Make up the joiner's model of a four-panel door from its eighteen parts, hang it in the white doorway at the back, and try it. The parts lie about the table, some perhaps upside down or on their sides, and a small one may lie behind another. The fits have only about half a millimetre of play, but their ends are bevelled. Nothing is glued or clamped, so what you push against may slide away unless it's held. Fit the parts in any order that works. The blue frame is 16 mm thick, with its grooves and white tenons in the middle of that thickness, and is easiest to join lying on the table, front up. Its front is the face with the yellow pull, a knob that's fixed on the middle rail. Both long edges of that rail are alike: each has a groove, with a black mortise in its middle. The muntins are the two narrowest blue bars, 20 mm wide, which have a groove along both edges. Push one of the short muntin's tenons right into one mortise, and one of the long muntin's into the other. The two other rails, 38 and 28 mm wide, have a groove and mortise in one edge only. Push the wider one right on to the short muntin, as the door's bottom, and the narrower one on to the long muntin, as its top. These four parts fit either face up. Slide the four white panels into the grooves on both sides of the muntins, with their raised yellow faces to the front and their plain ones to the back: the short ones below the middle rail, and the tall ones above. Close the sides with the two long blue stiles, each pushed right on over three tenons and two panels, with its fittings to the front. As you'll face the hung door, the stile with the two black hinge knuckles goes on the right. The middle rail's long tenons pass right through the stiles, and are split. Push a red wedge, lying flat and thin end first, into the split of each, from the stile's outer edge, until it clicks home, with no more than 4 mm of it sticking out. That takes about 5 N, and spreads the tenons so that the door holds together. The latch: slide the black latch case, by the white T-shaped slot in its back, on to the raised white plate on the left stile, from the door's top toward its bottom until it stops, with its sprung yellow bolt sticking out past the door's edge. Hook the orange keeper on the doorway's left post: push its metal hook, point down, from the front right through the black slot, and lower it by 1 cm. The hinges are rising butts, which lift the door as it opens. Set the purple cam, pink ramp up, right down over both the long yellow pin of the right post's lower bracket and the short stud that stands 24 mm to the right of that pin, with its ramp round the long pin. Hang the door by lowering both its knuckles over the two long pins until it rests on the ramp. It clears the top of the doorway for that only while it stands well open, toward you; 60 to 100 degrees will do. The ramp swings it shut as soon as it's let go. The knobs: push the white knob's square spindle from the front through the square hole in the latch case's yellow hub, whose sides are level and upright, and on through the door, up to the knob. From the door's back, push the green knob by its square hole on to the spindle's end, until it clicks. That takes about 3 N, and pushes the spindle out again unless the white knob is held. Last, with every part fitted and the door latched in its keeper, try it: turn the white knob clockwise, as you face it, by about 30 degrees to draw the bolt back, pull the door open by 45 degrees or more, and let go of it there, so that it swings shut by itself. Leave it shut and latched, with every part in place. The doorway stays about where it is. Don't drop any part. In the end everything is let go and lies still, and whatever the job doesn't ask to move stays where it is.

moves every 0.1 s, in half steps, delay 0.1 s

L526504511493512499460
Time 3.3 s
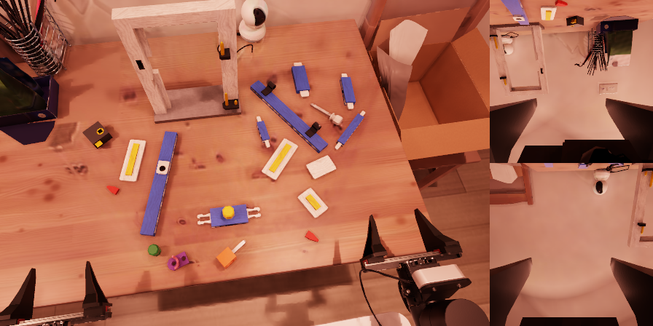C566 R572645288485504599401497486088 L421643263487502599401495487088

L552506522487526500460
L569506529485532501470
L574504529488534502489
L554500521492524502500
L553500519492524502500
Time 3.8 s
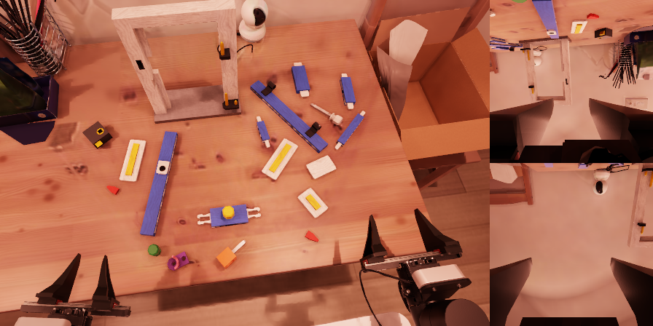C566 R572645288485504599401497486088 L433646268506514599400495507045

L563506521490528503500
L559508517490526503500
L560508516491526505500
L567512516491526505500
L566514513490526503500
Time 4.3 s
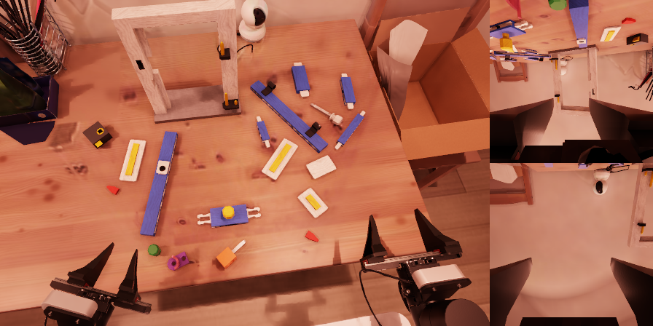C566 R572645288485504599401497486088 L447650272525525594404495527045

L565516511492524502500
L570518508491526505500
L570520508491526505500
L568522505493526504500
L571528501493526504500
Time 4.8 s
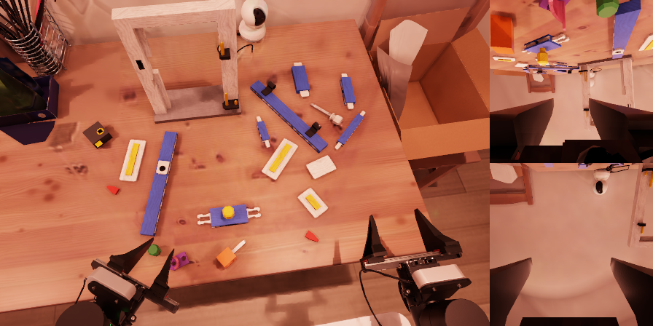C566 R572645288485504599401497486088 L462656274543535584411497546045

L573530498491528505500
L547514500496518502500
L546518496496518502500
L557528493493520504500
L564534489491524505500
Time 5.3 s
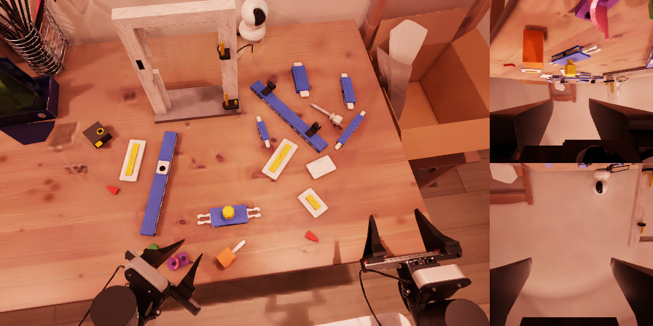C566 R572645288485504599401497486088 L476663274555542572421499561045

L539518493496514502500
L530514493498512501500
L531518495498512501500
L533522494496512502500
L529516494499510503500
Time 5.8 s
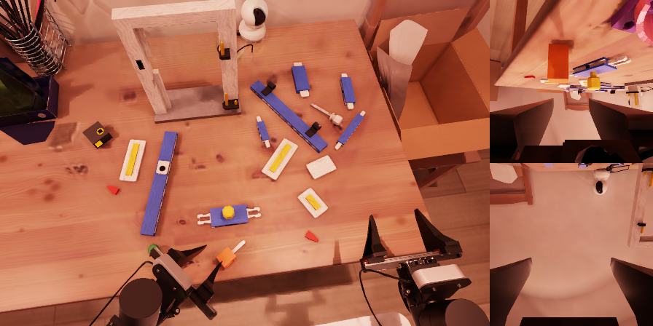C566 R572645288485504599401497486088 L485669271561547563428501569045

L520510496501508502500
L513510500
L512512501
L513512502
L508512503500502500500
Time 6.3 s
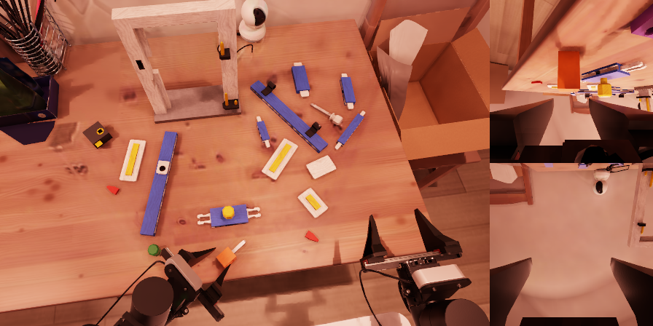C566 R572645288485504599401497486088 L488672271563548560431500572045

L506514503
L508512503
L508506503
L505500502
hold
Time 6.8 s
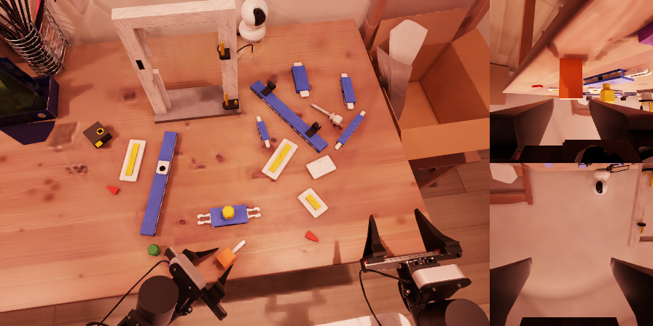C566 R572645288485504599401497486088 L489675271563549560431501572045

hold
hold
L502508504500504500500
L503518505500506500500
L503514505
L506510503
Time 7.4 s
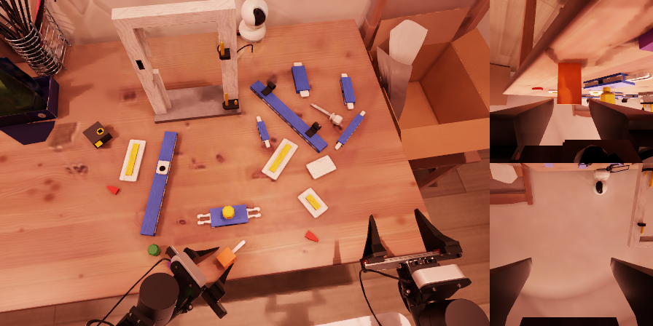C566 R572645288485504599401497486088 L490677272564549559432501573045

L507510501
L506510499
L505510502
L504514503
L504512503
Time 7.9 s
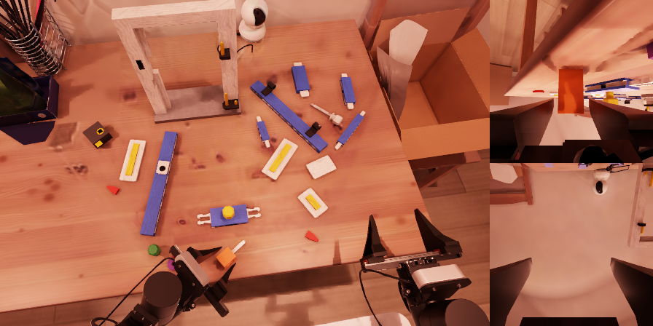C566 R572645288485504599401497486088 L491680272565549558433501574045

L504506503
L502504504
L501504502501502502460
L500504500501502502460
L499502498500502500471
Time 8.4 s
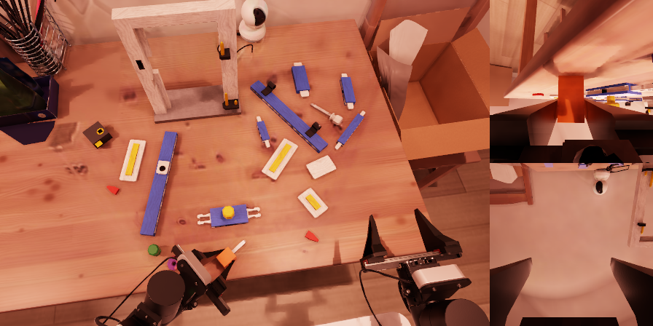C566 R572645288485504599401497486088 L491681273565549558433501574029

L499504498500502500474
L499504498500500500474
L499502498501500502474
hold
L499504498
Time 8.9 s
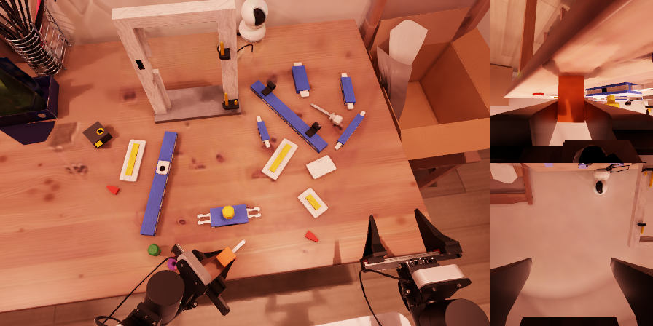C566 R572645288485504599401497486088 L491681273565548558433501575028

hold
hold
L496476500
L492450497
L488434524500490500490
L485436549497484499490
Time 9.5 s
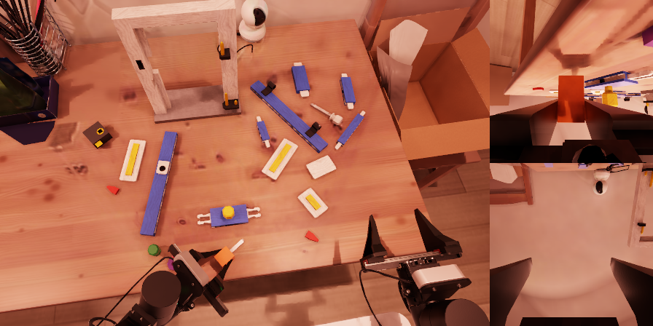C566 R572645288485504599401497486088 L491675273565548559433500574028

L480454565496478500490
L480468569496476500490
L484474572496476500490
L489480549499484498490
L485480549499484498490
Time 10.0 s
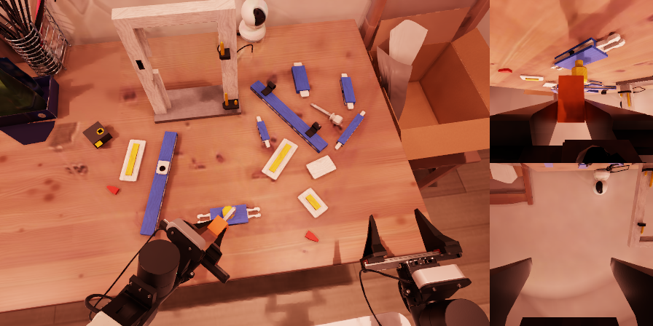C566 R572645288485504599401497486088 L487666287554550568422500562028

L482474559499480498490
L477464573501476497490
L485476549502482499490
L481478546499482498490
L475472556499480498490
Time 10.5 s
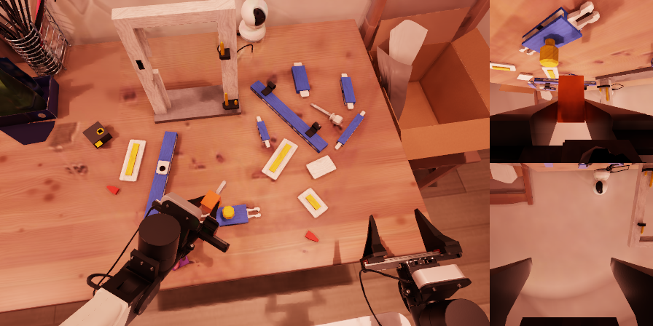C566 R572645288485504599401497486088 L483662299544551574414500551028

L468462569501476497490
L477474546501484497490
L475478543501484497490
L470472554501480497490
L462462565502474499490
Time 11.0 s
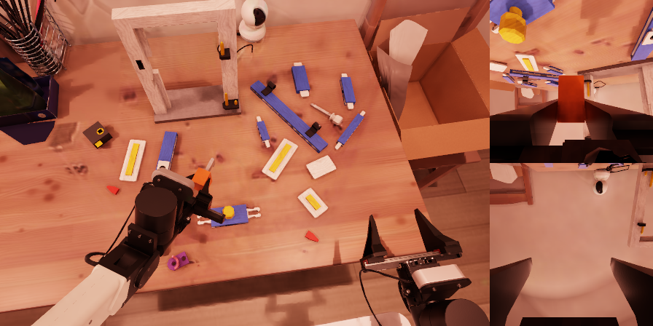C566 R572645288485504599401497486088 L477656311534551579408500539028

L473472544502482499490
L471476540501482497490
L463472549501480497490
L452462559503476496490
L467472540502482499490
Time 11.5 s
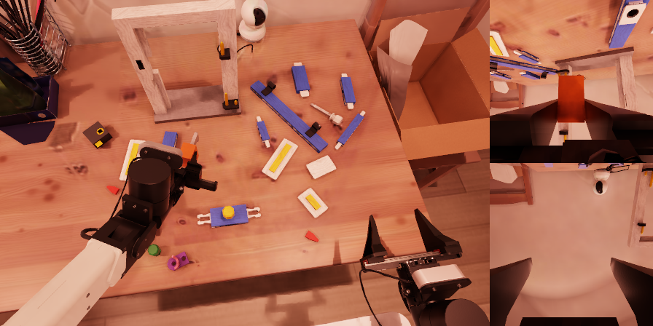C566 R572645288485504599401497486088 L470650323521550584403500524028

L467474536502482499490
L457470543501478497490
L445462554503474496490
L462474536502482499490
L459476530502482499490
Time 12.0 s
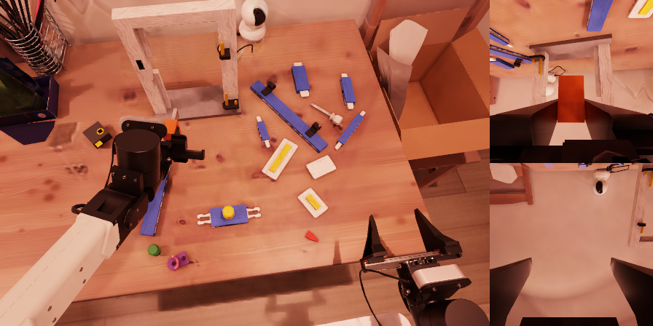C566 R572645288485504599401497486088 L460644333508550586400500509028

L456470537502480499490
L442460544504474498490
L441464542504474498490
L446472540502478499490
L459478533502484499490
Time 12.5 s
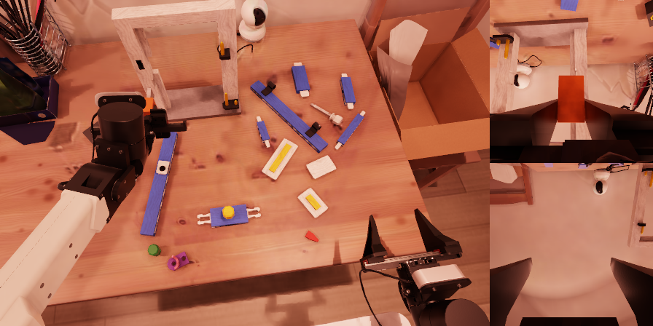C566 R572645288485504599401497486088 L449637342494549587400500493028

L476486519501490497490
L486492521501494497490
L494494528
L493494529
L494494523
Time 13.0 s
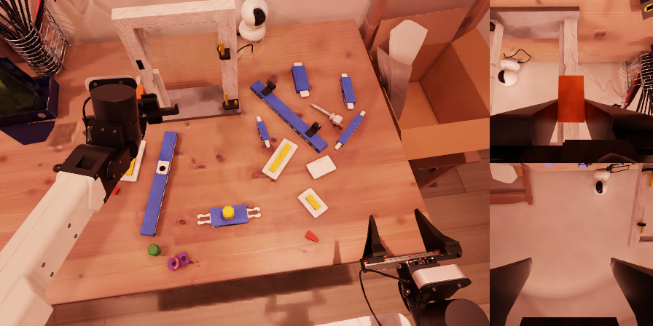C566 R572645288485504599401497486088 L445635347489549586401500487028

L496494518
L496496518
L496494518
L496494514
L498494513
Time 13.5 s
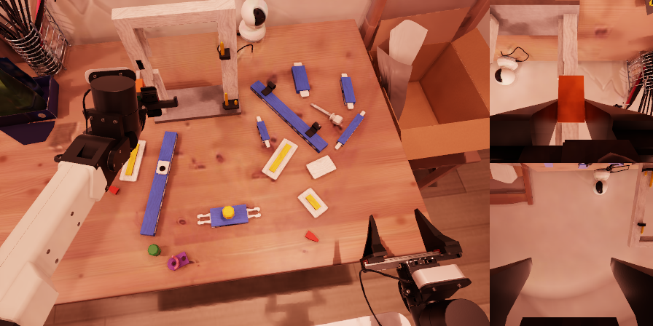C566 R572645288485504599401497486088 L445635351489549586401501487028

L498494517
L496496514
L497496508
L498494505
L498494505
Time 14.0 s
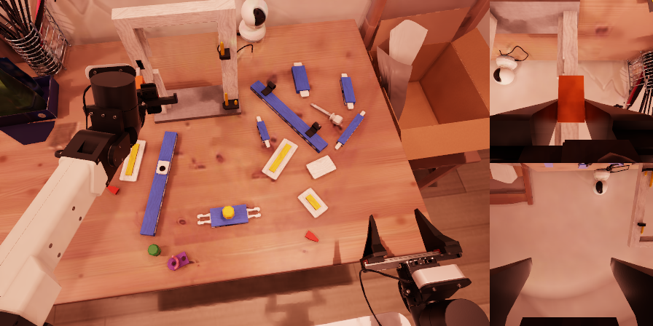C566 R572645288485504599401497486088 L444635352489550586401501487028

L498496505
L500496504
L499496503
L499496503
L499496503
hold
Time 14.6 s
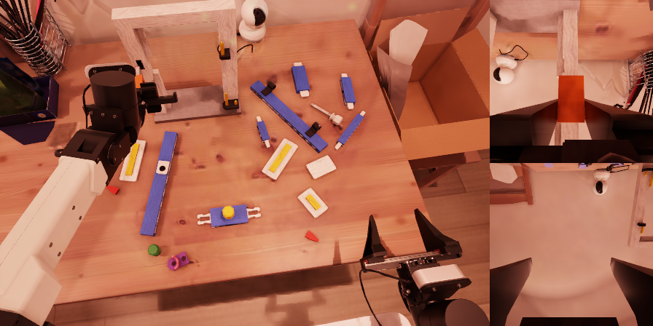C566 R572645288485504599401497486088 L444635353489549586401501487028

hold
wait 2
L499500503
L500502504
L505502506
L508502507502500499490
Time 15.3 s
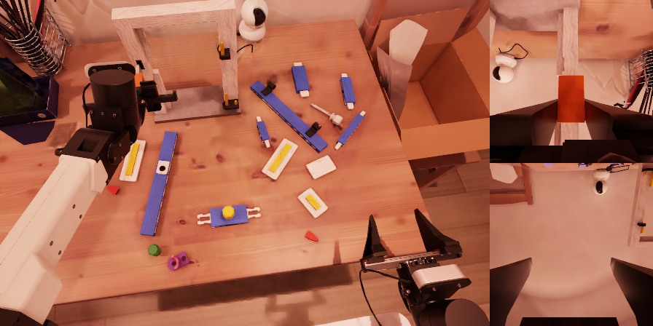C566 R572645288485504599401497486088 L444635354489549587401501487028

L508502503
L504502500
L499502503
L494502505
L493500508
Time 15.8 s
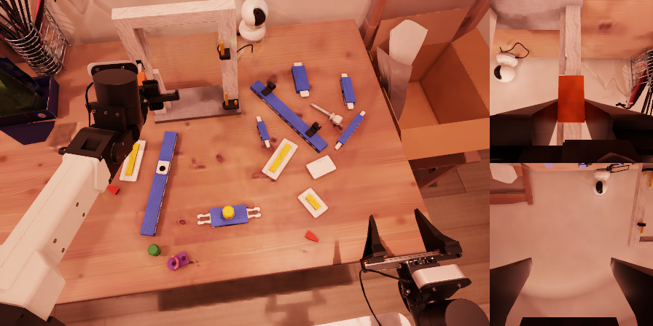C566 R572645288485504599401497486088 L445635355490548587401501487028

L495500507
L499502507
L499504507
L498504505
L498504505
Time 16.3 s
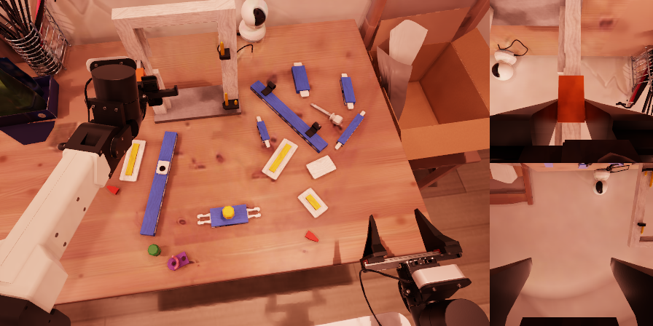C566 R572645288485504599401497486088 L444635357490547588401502487028

L497504504
L497504499
L499504498
L499504498
L499504498
L499504498
L499504498
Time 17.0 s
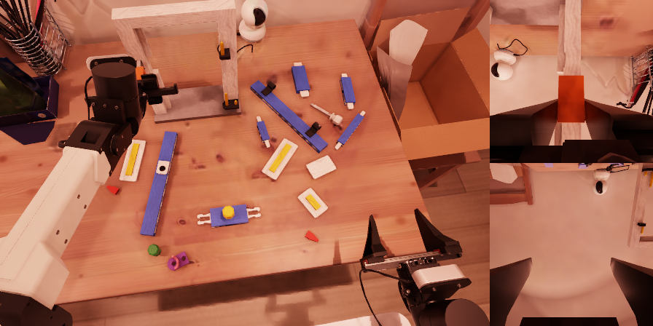C566 R572645288485504599401497486088 L444635358490547587401502487028

L499504498
L499504498
L499504498
L499504498
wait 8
L498502501498500501509
L498502505
L496502509
L496502514500502500500
L501498515
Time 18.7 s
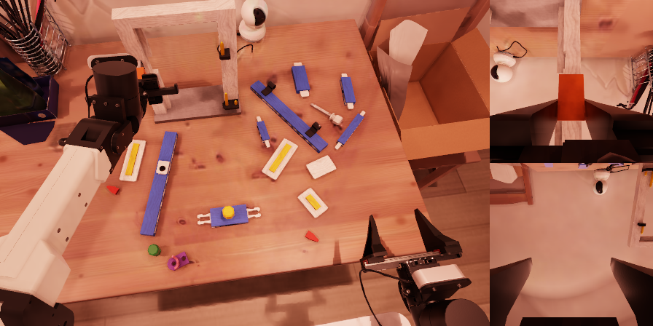C566 R572645288485504599401497486088 L444635358489549587401501487028

L500500500500500500500
L500500500
hold
hold
hold
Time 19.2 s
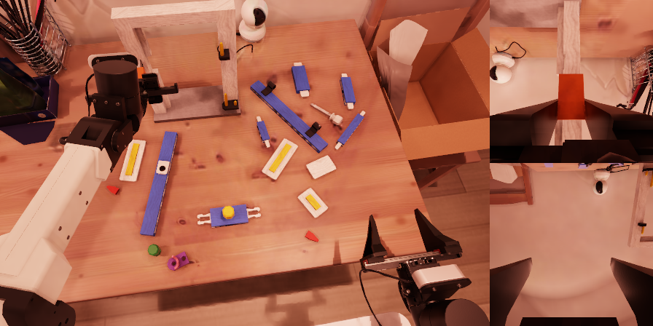C566 R572645288485504599401497486088 L444635358489549586401500487028

L504498500500502500500
L508498498501506497500
L502498499501506497500
L497498499
L501498502
L508498503500496500500
L503496505500498500500
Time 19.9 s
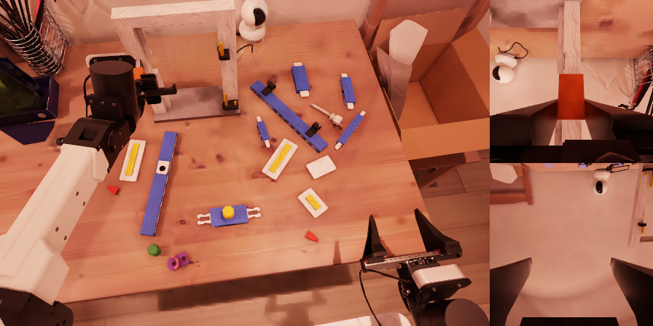C566 R572645288485504599401497486088 L444635358491549587401501489028

L496496509502502499500
L499496512502502499500
L509496513504500498500
L506496515504502500500
L497496515504506498500
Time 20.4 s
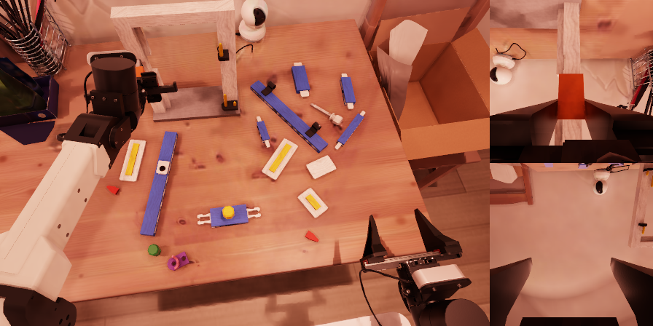C566 R572645288485504599401497486088 L444635359489550586401500487028

L500500500500500500500
L500500500
L495500503
L496500502
L497500499504504498500
L494498497506510499500
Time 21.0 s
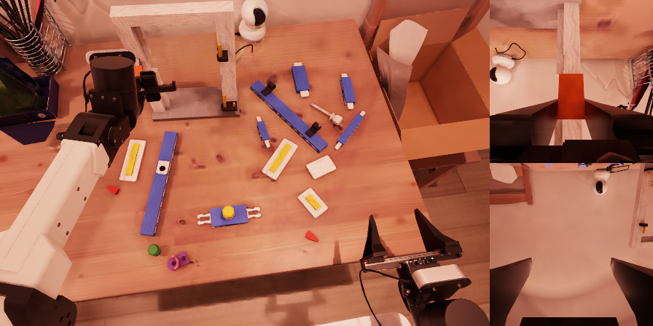C566 R572645288485504599401497486088 L443635360490550586401500488028

L499498498505512497500
L502498499502510499500
L504498500500502500500
L508498503500496500500
L500498504500498500500
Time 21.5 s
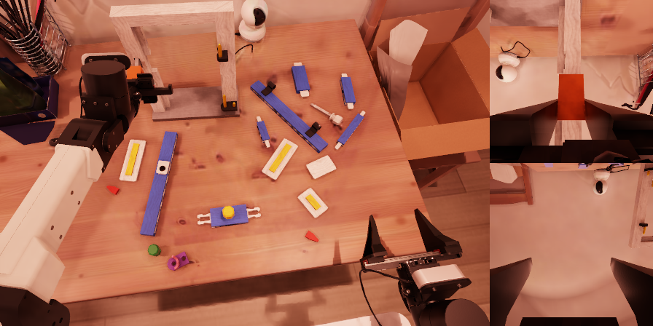C566 R572645288485504599401497486088 L443635359495548588400501493028

L493498508500502500500
L498498510502502499500
L509498513502500499500
L506496515
L497496515504504498500
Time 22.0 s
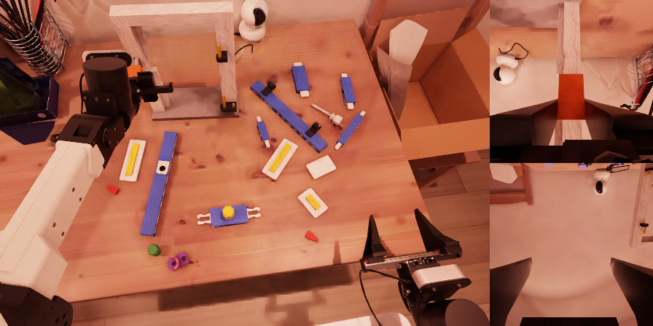C566 R572645288485504599401497486088 L442635360493550587400500492028

L501496515504502498500
L511496517504500498500
L507496517506502499500
L500500500500500500500
L500500500
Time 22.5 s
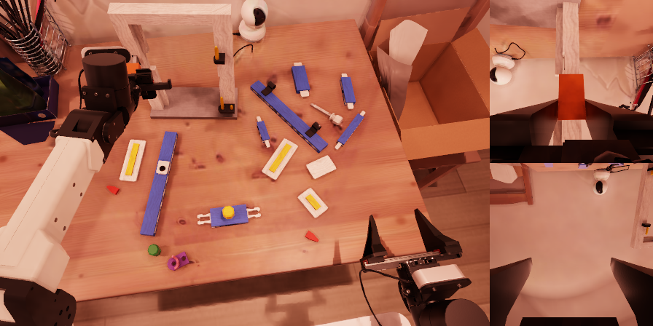C566 R572645288485504599401497486088 L441636362492550586400500491028

hold
hold
R493476508500502500470
R488452515500504500470
R480414531505506502482
R475388543510510502500
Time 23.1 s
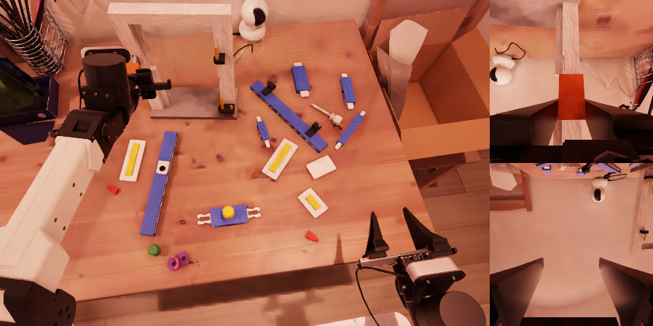C566 R569644290486509599401498486061 L441636362492550586400500491028

R458394558510510502500
R445402567509512504500
R441424560509510504500
R445438549510510506500
R445450542507510505500
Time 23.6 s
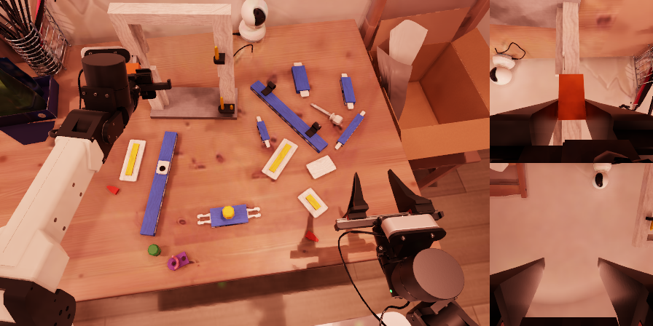C566 R557629303491509599400501491060 L441636362492550586400500491028

R467458527507506505500
R463468524507506505500
R445476529505506504500
R430476535505506504500
R458474522505506506500
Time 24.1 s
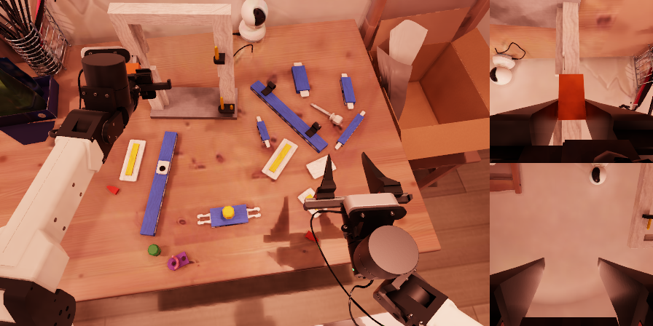C566 R544627310495508600400502494060 L441636362492550586400500491028

R457482518505506506500
R442488519505506506500
R427494520505504506500
R455486513505504506500
R454492511505504506500
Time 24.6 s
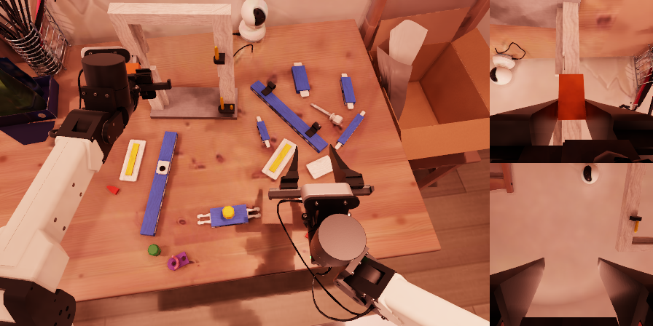C566 R531628314497507600400502497060 L441636362492550586400500491028

R440500511505506504500
R424510511504504503500
R455498508505504504500
R462492527505504504500
R454490547503504505500
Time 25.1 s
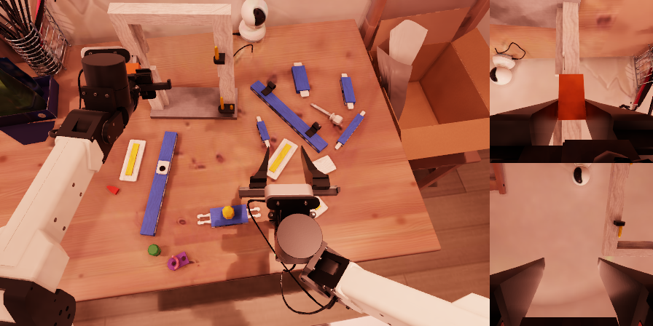C566 R520631316499505600400502499060 L441636362492550586400500491028

R444496557
R445500558
R447506562
R445510563
R464504539
